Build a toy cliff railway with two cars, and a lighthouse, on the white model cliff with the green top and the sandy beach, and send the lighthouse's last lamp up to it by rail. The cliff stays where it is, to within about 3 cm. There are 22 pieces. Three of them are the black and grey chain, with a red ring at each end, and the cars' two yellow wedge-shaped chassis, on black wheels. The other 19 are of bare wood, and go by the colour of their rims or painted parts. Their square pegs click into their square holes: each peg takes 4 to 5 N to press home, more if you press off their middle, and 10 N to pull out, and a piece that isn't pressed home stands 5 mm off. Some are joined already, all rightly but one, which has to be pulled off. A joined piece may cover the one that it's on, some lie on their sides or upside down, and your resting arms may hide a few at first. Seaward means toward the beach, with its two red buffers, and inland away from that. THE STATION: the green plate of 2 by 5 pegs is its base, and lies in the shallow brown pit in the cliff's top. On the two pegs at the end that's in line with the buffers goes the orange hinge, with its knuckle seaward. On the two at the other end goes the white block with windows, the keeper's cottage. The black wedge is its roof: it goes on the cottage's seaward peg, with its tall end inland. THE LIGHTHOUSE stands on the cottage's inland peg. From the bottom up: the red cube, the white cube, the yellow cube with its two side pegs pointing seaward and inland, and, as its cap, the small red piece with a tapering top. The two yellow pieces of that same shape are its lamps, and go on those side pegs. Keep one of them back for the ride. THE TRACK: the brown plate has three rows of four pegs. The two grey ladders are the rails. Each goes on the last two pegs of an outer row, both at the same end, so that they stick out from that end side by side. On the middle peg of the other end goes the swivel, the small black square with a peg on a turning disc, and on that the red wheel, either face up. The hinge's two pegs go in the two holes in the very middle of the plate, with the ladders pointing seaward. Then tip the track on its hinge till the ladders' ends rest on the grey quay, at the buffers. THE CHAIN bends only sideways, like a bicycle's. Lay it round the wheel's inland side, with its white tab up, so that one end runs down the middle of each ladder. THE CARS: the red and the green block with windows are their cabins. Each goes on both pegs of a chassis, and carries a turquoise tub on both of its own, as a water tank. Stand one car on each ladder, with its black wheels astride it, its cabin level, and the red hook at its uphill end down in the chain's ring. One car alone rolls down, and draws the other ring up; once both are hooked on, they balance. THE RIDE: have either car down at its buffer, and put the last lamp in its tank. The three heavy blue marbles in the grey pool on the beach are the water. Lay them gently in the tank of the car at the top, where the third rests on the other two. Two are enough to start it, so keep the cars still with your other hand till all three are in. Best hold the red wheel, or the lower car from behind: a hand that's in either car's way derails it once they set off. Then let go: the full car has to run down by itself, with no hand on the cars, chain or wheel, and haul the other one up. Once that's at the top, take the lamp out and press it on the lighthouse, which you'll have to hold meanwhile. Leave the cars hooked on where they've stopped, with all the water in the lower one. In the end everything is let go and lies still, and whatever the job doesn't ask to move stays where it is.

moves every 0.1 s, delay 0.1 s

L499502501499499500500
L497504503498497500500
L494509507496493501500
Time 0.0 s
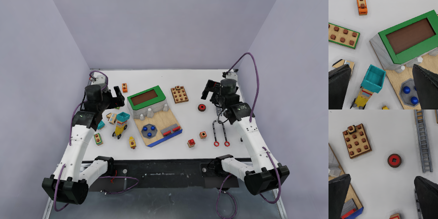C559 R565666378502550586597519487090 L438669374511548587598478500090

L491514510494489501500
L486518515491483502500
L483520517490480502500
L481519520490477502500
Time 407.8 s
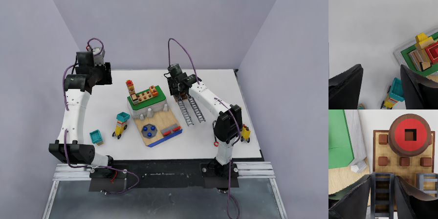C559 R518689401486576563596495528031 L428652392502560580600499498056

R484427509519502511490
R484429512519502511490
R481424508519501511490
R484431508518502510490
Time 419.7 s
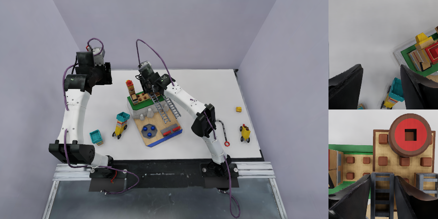C559 R478685403468567567589498545031 L428652392502560580600499499056

R499508500
R499508500
R499508500
R499508500
R499508500
R499508500
R499508500
R499508500
R499508500
R499508500
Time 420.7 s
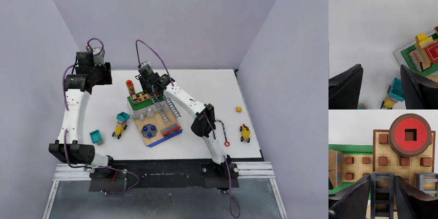C559 R478686403468568567589498545031 L428652392502560580600499499056

R499507500
R499507500
R500502500
R501498500500500500490
R500498500500500500526
R500498500500500500526
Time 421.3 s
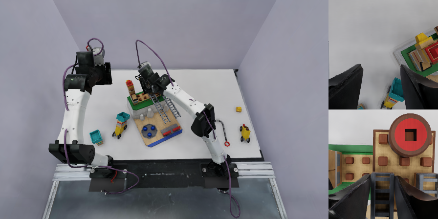C559 R478686403469567567589497545032 L428652392502560580600499499056

R500499500500500500522
R503501499
R504501499
R504502498
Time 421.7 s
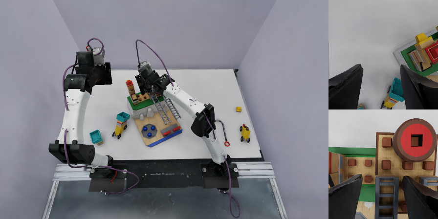C559 R477685403467566567589499545056 L428652392502560580600499499056

R504503498
R505503498
R505503498
R505502497
R505503497
R505503497
R505503497
R505503497
R505503497
R505503497
R505503497
R505503497
R505503497
R505503498
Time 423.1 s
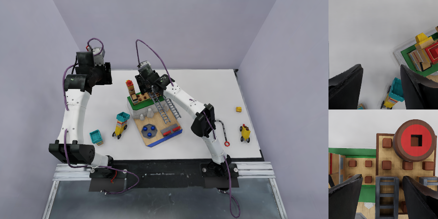C559 R477685404467566568589499545056 L428652392502560580600499499056

R504502498
R503501498
R503501499
R503501499
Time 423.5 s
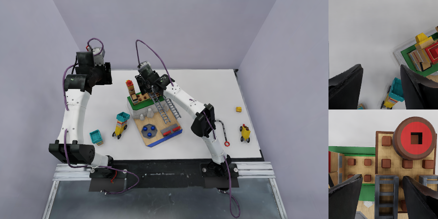C559 R477685403468567567589498545056 L428652392502560580600499499056

R503500499
R503500499
R503501499
R503501499
R503501499
R503501499
R503501499
R503501499
R503498499
R503496498500501500500
R504488497502501501500
R504481496503501502500
R505470494504500503500
R506458491505500505500
R507449491507500506500
R508441491508500508500
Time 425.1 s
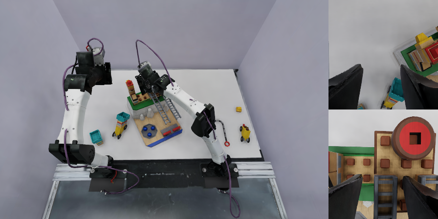C559 R478685403468566568590498544056 L428652392502560580600499499056

R511448497507500507500
R513459503506500505500
R513473507503500503478
R513482510502499502478
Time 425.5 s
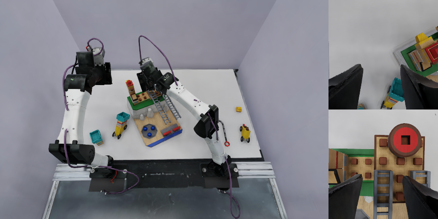C559 R480677403466563570590499544053 L428652392502560580600499499056

R511484510502499502483
R506487508501498502500
R502489505501497501500
R499489502501497502500
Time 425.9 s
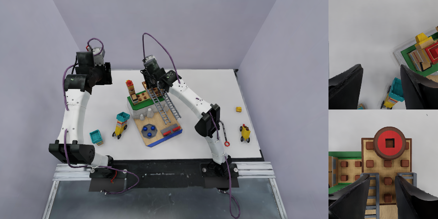C559 R484676406468563571591498542034 L428652392502560580600499499056

R500494504500497501500
R501500505
R502501507
R500500505
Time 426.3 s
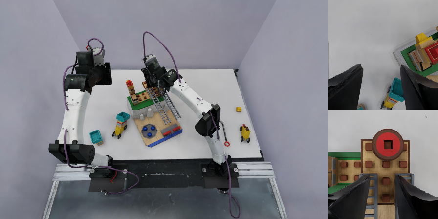C559 R484675407467562571590498543034 L428652392502560580600499499056

R499499504
R497499502
R496499501
R496499502
R496499502
R496499502
R496499502
R497498502
R497498501
R497498502
R496498501
R497498501
R497498502
R497498501
R497498501
R496498501
R497498501
R497498501
R496498501
R497498501
R497498502
R496498501
R496498501
R496498501
R497501502
R497503501
R498507502
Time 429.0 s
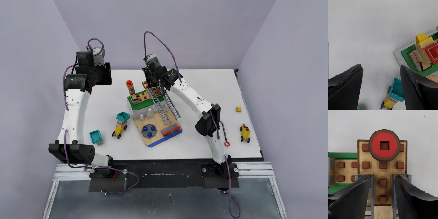C559 R485676407467563571590498543034 L428652392502560580600499499056

R498508501
R499502502502498503500
R499493502504498505500
R502493501503499504500
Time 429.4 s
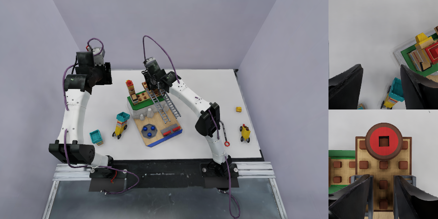C559 R484682408468564569590498544034 L428652392502560580600499499056

R502495501503499503500
R502495501502499502500
R502495501
R502496501
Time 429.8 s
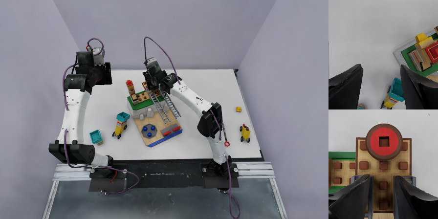C559 R485682408466562571590499544034 L428652392502560580600499499056

R502496500
R502496500
R502496500
R502496500
R503496500
R502496500
R502496500
R503496500
R502496500
R502496500
R502496500
R503496500
R503496500
R502496500
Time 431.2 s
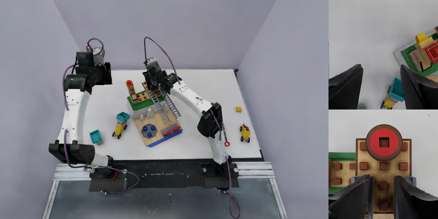C559 R484682408466562571590499544034 L428652392502560580600499499056

R502496499
R502496499
R503496499
R503496499
R502496499
R503496499
R503496499
R503496499
R502497499
R501500499
R501506499
R501512499499500499500
R503521497497500497500
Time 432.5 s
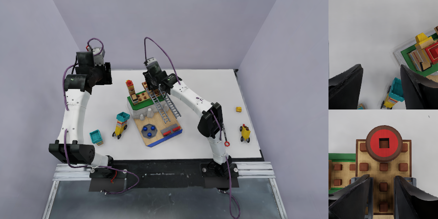C559 R484682408466561572590499544034 L428652392502560580600499499056

R504531495494499495500
R506539493492499494500
R507545490490499493500
R508550489488499492500
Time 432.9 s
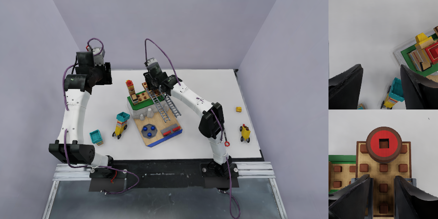C559 R484682408465559573590499544034 L428652392502560580600499499056

R509552488488498491500
R509555487487498490500
R510559486485498489500
R511563486484498488500
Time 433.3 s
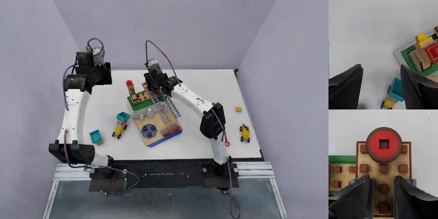C559 R484683408464558573590500544034 L428652392502560580600499499056

R511565485484498488500
R512566485484498487500
R513567486483499487500
R513567487483499487500
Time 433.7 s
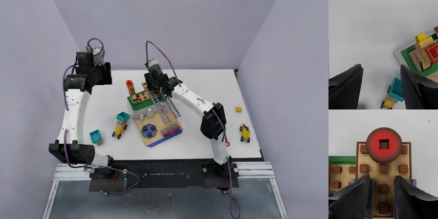C559 R484683408464557574590500544034 L428652392502560580600499499056

R513568487483499487500
R513569487483499487500
R513570486483499487500
R512570486483499487500
R512571486483499487500
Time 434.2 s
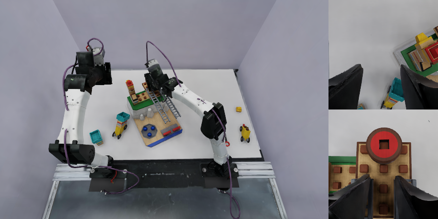C559 R484683408464556574590500544034 L428652392502560580600499499056

R513572487482499486500
R513573486482499486500
R513573486482499486500
R512574486482499486500
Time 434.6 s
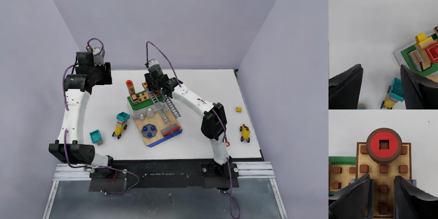C559 R484683408463556575590500544034 L428652392502560580600499499056

R513575486482499486500
R513576486482499486500
R513576486482499486500
R513577485481499486500
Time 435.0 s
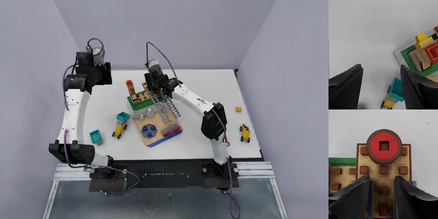C559 R484683409463555575590500544034 L428652392502560580600499499056

R513578485481499485500
R514578483480499485500
R515576480479499485500
R500500500500500500500
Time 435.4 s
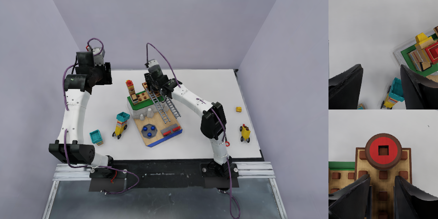C559 R483684411463553576590500544034 L428652392502560580600499499056

hold
R500502499
R500504498
R500504498
R500504498
R500501498
R500497498
R500488498
R500478498
R500470499
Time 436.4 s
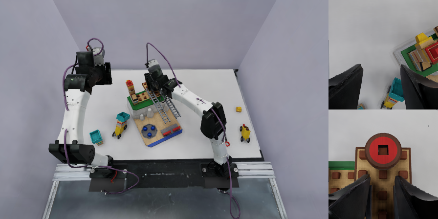C559 R484683410463554576590500544034 L428652392502560580600499499056

R498465501
R498468500
R499473500
R500483499
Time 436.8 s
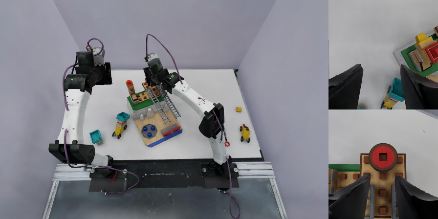C559 R483674411463553576590500544034 L428652392502560580600499499056

R500489499
R500495498
R498496500
R497495501
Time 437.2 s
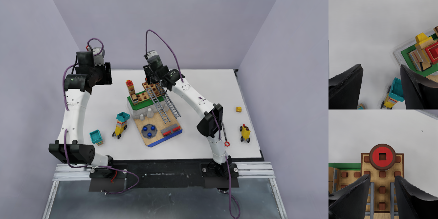C559 R484671410463555575590500544034 L428652392502560580600499499056

R496493502
R496492502502500502500
R496491502502500503500
R496491502502500503500
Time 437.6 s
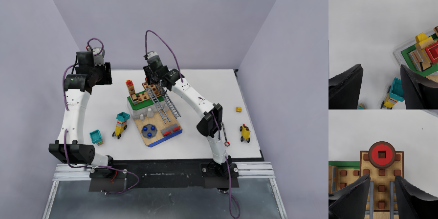C559 R484672410464556574590499544034 L428652392502560580600499499056

R496491502502499502500
R496491502502499502500
R496490502502500503500
R496490502502500503500
R496490502502500503500
R496491502502499503500
R496491502502499503500
R496491502502500503500
R496491502502500503500
R496490502502499503500
R496490502502499503500
R496490502502499503500
R496490502502499503500
R496491502502499503500
R496491502502500502500
R497491502502500502500
R497492502502500502500
R498496501
R498497501
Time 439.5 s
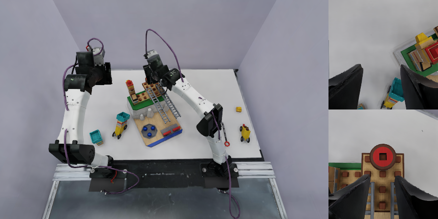C559 R484670410463555575590500544034 L428652392502560580600499499056

R498497501
R498493502
R497485503502500501500
R498482503
R499487501
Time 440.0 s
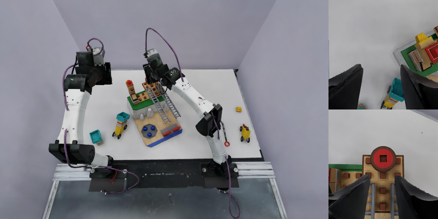C559 R483667411463553576590500544034 L428652392502560580600499499056

R501497499
R501504499
R500504500
R500503500
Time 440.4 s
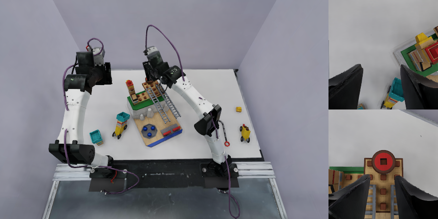C559 R483665411462553576590501544034 L428652392502560580600499499056

hold
hold
hold
R503500496499500500522
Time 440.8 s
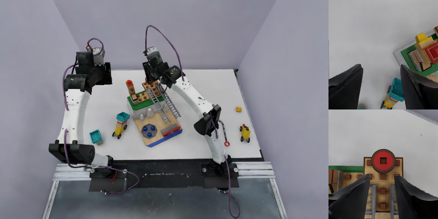C559 R483666411463554576590500544034 L428652392502560580600499499056

R506501492498500499522
R515504481493500496517
R523502469489500495500
R531495459487500494500
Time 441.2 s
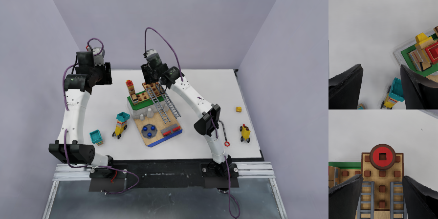C559 R484670410465558573590499544055 L428652392502560580600499499056

R536491452485500494500
R536492452485500495500
R536498452483500494500
R536506453482500493500
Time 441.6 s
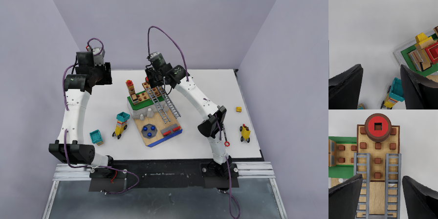C559 R491669401468567567589498545055 L428652392502560580600499499056

R534508456483501493500
R528507463486501494500
R524503467488501496500
R521499472490501497500
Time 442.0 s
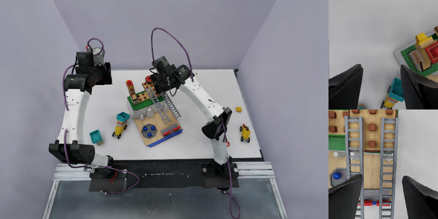C559 R500671389474579555589498546055 L428652392502560580600499499056

R520499473490501497500
R519499476491501498500
R517498478493501498500
R515495480494501499500
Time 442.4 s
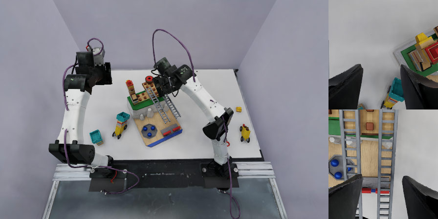C559 R504673384477584549589498546055 L428652392502560580600499499056

R513494483496502500500
R512495484496502500500
R512496484496502500500
R512496483495501499500
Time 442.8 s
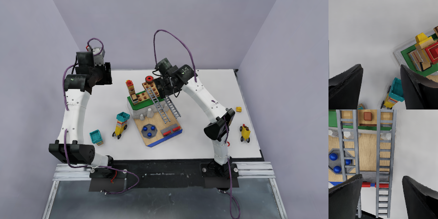C559 R506673382478586546589498546055 L428652392502560580600499499056

R511496485496501500500
R510496487496501500500
R508495490
R508494491
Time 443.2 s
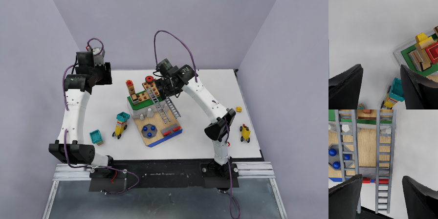C559 R507673380479587544589498546055 L428652392502560580600499499056

R507494491
R506493492
R506493492
R506493492
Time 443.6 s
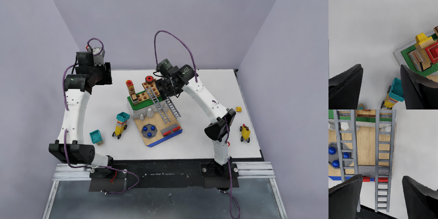C559 R507673380480588543589498546055 L428652392502560580600499499056

R506493493
R506493493
R506493493
R506493493
R506493493
R505493493
R504495494
R502498496
R501502498
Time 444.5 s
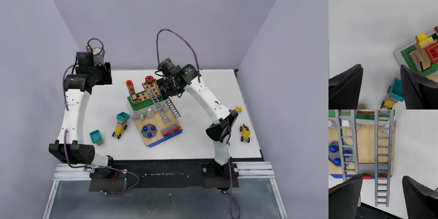C559 R509671378479587544589499545055 L428652392502560580600499499056

R500504499
R500504499
R500504500
R500504500
R500504500
R500504500
R500504500
R500504500
R500504500
R499506500
R499507500
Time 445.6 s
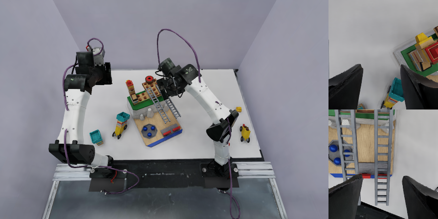C559 R509671378479587544589499545055 L428652392502560580600499499056

R499513501
R498515503
R496518506
R494518509504500503500
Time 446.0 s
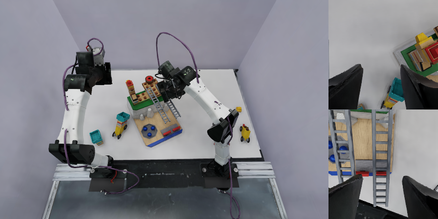C559 R510676376481590540589498545055 L428652392502560580600499499056

R492517511505500503500
R492516511505500503500
R491508511505500503500
R492507510505500503500
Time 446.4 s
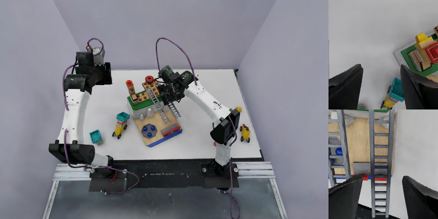C559 R510682377482590540589498545055 L428652392502560580600499499056

R493506509504500503500
R495508507503500502500
R495505507503500502500
R495505507503500502500
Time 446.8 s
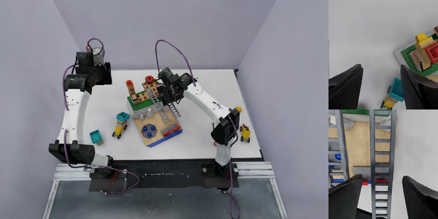C559 R509685378481589541589499545055 L428652392502560580600499499056

R496505507503500502500
R496505506503500502500
R496504505503500501500
R496502505503500501500
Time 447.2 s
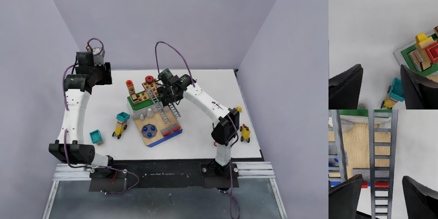C559 R509687378480589542589499545055 L428652392502560580600499499056

R496500505503500501500
R497500504
R497500504
R498500504
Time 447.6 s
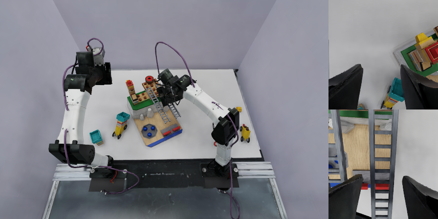C559 R509688379480589542589499545055 L428652392502560580600499499056

R498500504
R498500503
R498500503
R498499503
R498499504
R498499504
R497499504
R498499504
R498499504
R497499504
R498499503
R498499504
R497499504
R498499504
R497499504
R497499503
R497499504
R497499503
R498499504
R498499504
R497499504
R497499504502500501462
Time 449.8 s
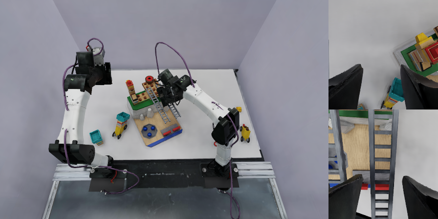C559 R509688379480589542589499545055 L428652392502560580600499499056

R497499503502500501462
R497499504502500501472
R497499503502500501488
R497499503502500501488
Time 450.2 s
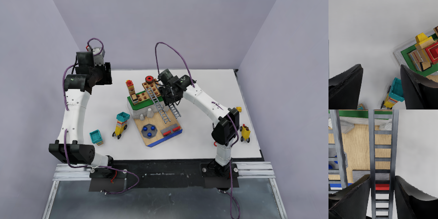C559 R509688379480589542589499545031 L428652392502560580600499499056

R497499503502500501488
R497500503
R498500503503500502490
R499503501505500502490
R499506500507500503490
R500509499509500504490
R500511498510500504490
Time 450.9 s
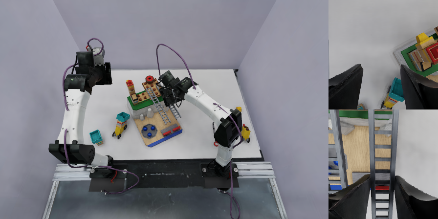C559 R509689378478587545589500545031 L428652392502560580600499499056

R501513499512501505490
R500514500513501504490
R499516502515501505490
R499517503516501505490
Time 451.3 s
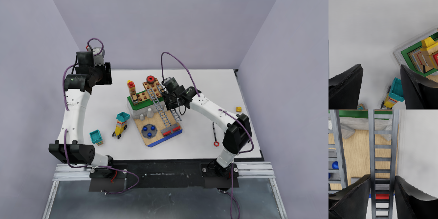C559 R510693377472580553589502545031 L428652392502560580600499499056

R498518505517501505490
R497518506517501505490
R496518508518501505490
R496519509518501505490
